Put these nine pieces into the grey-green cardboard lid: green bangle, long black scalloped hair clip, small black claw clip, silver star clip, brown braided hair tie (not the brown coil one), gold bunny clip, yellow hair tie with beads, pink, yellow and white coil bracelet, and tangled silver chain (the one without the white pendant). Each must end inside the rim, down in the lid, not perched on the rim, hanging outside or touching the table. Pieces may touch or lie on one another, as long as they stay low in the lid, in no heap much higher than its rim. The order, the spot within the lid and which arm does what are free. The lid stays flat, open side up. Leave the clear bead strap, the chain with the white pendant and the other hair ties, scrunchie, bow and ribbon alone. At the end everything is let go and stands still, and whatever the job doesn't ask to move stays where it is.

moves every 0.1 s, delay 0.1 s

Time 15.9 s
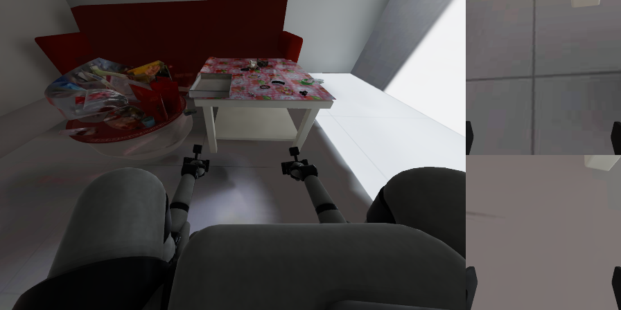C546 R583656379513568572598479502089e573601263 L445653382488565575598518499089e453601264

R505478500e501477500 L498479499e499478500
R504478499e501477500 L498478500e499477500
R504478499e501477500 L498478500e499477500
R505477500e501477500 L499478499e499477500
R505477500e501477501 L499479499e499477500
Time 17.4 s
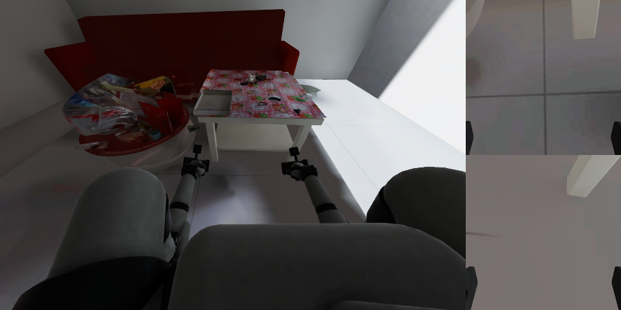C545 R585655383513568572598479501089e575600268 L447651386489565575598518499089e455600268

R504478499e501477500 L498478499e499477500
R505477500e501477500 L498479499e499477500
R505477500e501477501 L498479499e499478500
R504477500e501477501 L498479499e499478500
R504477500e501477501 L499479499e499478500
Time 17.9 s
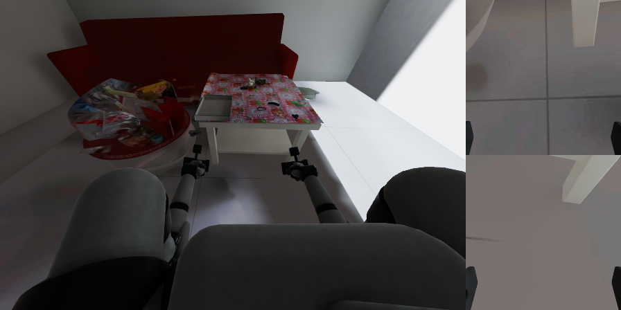C546 R585658383514568572598479501089e573603267 L446654387489565575598518499089e454603269

R505477500e501477501 L499479499e499477500
R505477500e501477501 L498479499e499477500
R505476501e501477501 L498478499e499477500
R505477500e501477501 L498479499e499478500
R504477500e501477500 L498479499e499478500
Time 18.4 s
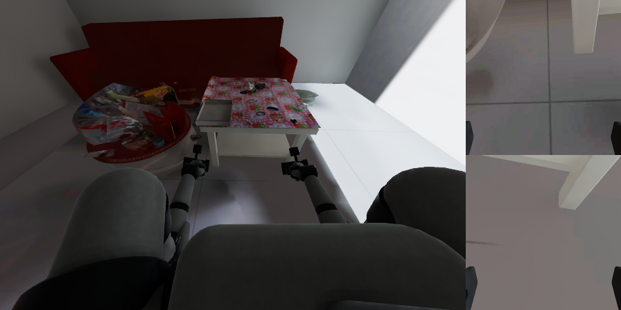C546 R585660384514568572598479501089e573605268 L446656387489565575598518499089e454604269

R504477500e501477500 L498479499e499477500
R505477500e501477501 L499479499e499477500
R505477500e501477500 L498479499e499477500
R504477500e501477500 L498479499e499478500
R504479500e501479500 L498481499e499480500
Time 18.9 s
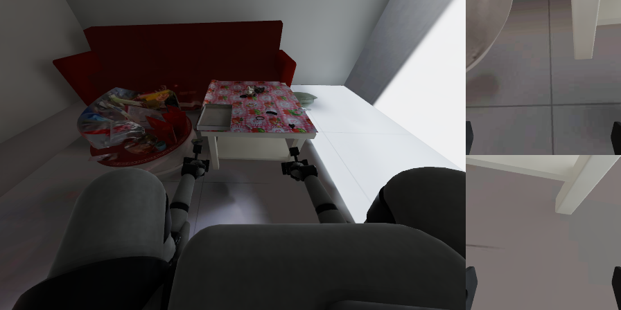C545 R586657382514568572598479500089e573602266 L447653386489565576598518498089e454602268

R505486500e501486500 L498488499e499486500
R505493500e501493500 L498494499e499493500
R505497500e501497500 L498498499e499497500
R504498500e501498500 Le499498500
R504498500e501498500 Le499498500
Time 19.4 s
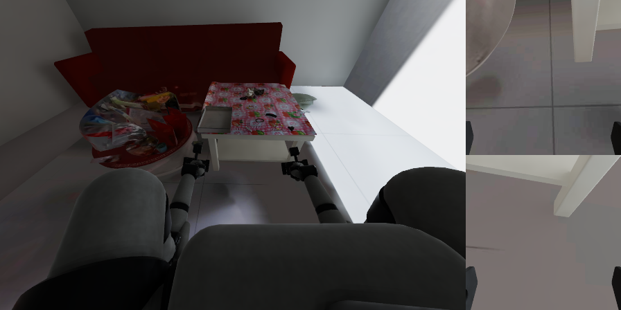C546 R586660382514568572598479501089e575604266 L447656386489565575598519499089e455605267

R505498500
R505498500
R505499500
R505499499
R504499499
R505498500
R505498500
R505498500
R505498500
R505499500
R504499500
R504499499
R504499499
R504498500
R504498500
R504498500
R504498500
R504498500
R503499499
R502500499
hold
R500498500
R499497499499499499500 L499497500
R495490497498496499500 L497493498
R491483494497494498500 L494490496
R483472491494489496500 L489481493
R477466487492486495500 L485476489e494502486
R471457485490482494500e528485499 L480468485e490501483
R469451483489480493500 L478463483
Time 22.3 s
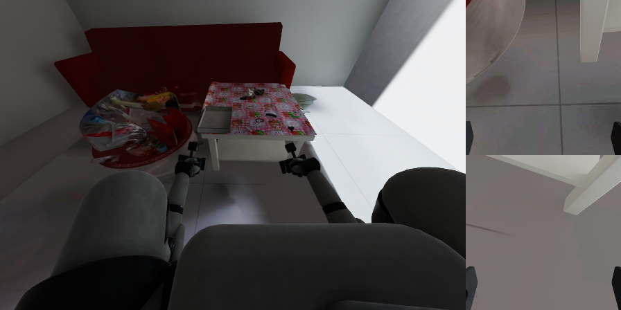C546 R577649377506575566595475520089e583601265 L442647382488565575598519499089e452605263

R468443485490479492500 L473457480
R469443484490479492500 L472452480
R469443484489479492500 L471451479
R469442484489479492500 L472451479
R469440486490479492500 L472451478
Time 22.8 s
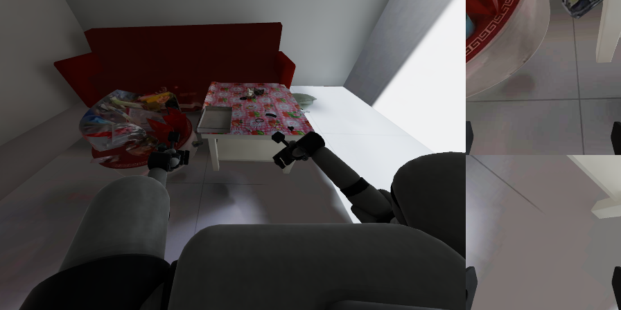C546 R559625367493587549576473559089e597583274 L427624373487565575598519500089e442603256

R469439486490479492500 L473450479
R469439485490479492500 L473451479
R470437487491480492500 L473451480
R471438487491480492500e487402521 L476454482
R468437487491480492500e478400512 L478457483
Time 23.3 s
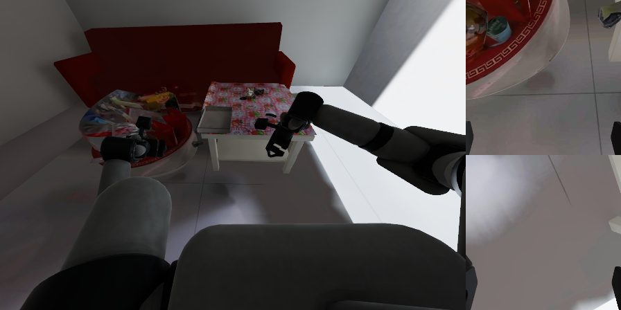C546 R541599356490596525544482588089e600547290 L411600362487565575598519500089e431596253

R467435488491480493500 L483462487
R464435489492479493500 L485467490e480479496
R467445488493481494500 L492478493e484482496
R471452490494483494500 L490484494
R479465492495488496500 L493494496
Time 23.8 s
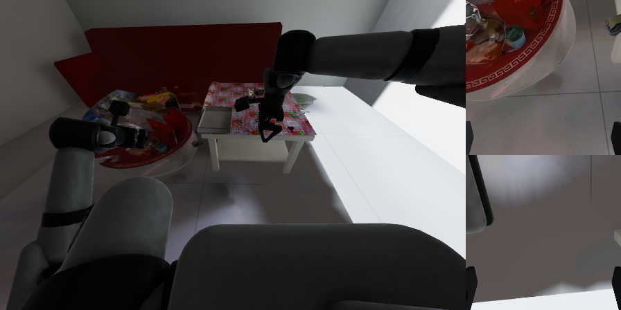C546 R526572348497600505510496599089e588510292 L404584356489564576598519498089e422588251

R485477493496492497500 L497498498
R493488496498495498500
R497493499499497499500
R499497500
R499498500 Le496495497
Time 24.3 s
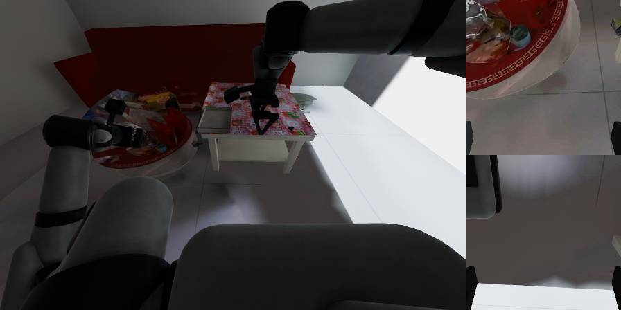C546 R521565346500600499499501600089e582502290 L403583356488564575598520499089e422587251

Le496495497
L497498500
L498497500
L498497500
L497497500
L497498500
L498498500
L498497501
L498497501
L498497501
L498498501
L498497501
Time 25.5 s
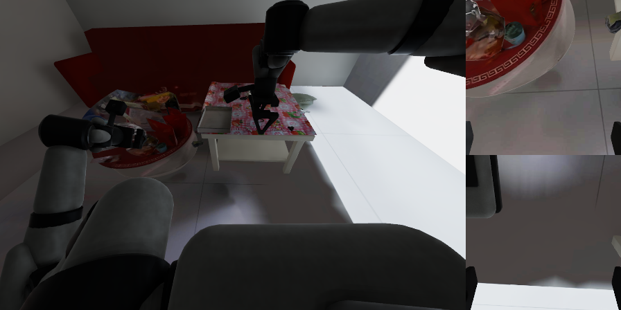C546 R520565346500600499499501600089e581502290 L404584355490566575598518498089e421586250

L499498500
L499498500
L499498501
L499498501
L499498501
L499498500
L499498500
hold
L499498500
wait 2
B505500499
B510501499
B515501500
B518501500
B519501500
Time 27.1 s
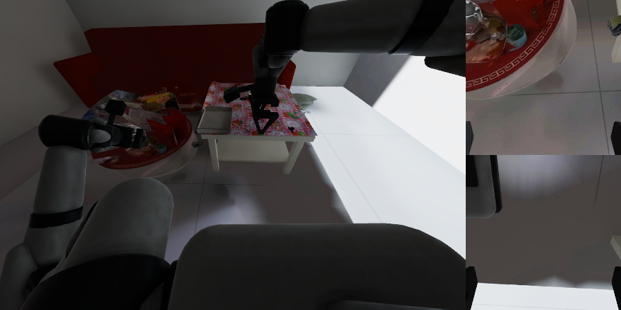C546 R520565346500600499499501600089e581502291 L403583356489565575598518498089e421586251

B519502500
B519502500
B519502500
B519502500
B519502500
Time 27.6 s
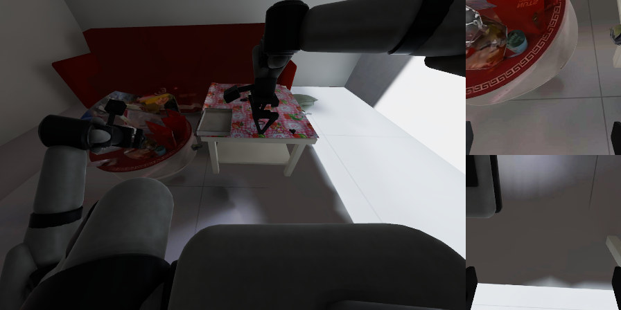C545 R522563348500600499499501600089e582500292 L405581358489565575598519498089e422584253

B519502500
B519502500
B519502500
B519502500
B519502500
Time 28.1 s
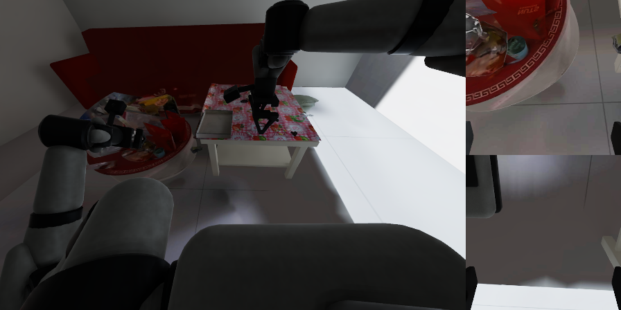C545 R521565346500600499499501600089e582503291 L404584355489565575598519499089e422586250

B519502500
B519502500
B519502500
B519502500
B519501500
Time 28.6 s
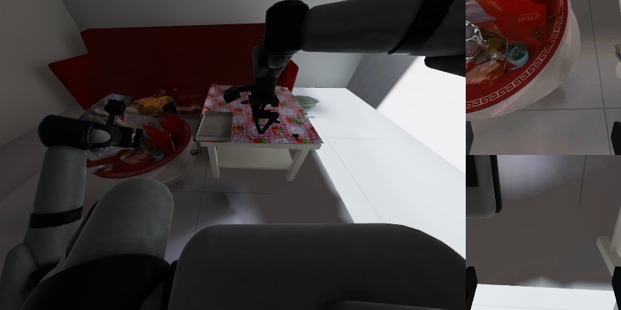C546 R520563347500600499499501600089e581500291 L403581357489565575598519498089e420584251

B519501500
B519501500
B519502500
B519502500
B519502500
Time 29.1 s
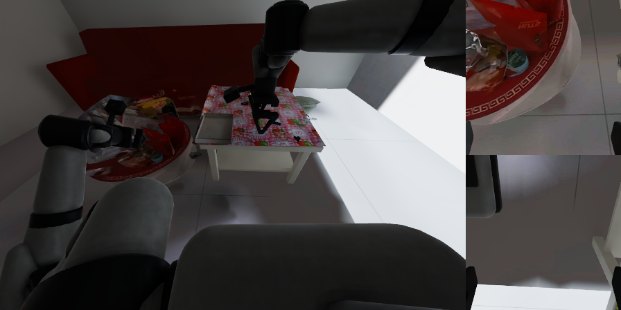C546 R519563347500600499499501600089e580501291 L402582357489565575598519498089e419584252

B519502500
B519502500
B519502500
B519502500
B519502500
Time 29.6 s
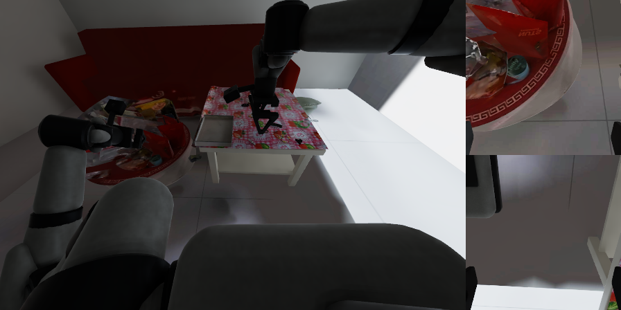C546 R522563347500600499499501600089e583500292 L405581357489565575598519498089e422584252

B519502500
B519502500
B519502500
B519502500
B519502500
